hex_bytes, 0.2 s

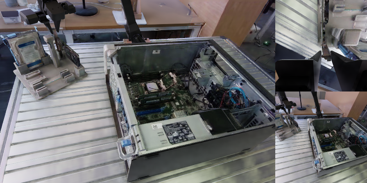R -299 358 650, 1 100 3, -70 3 -72, 17. Camera 504, 8 72 69, 99 -11 0

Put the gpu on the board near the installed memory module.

7F17FD767800800800FFF
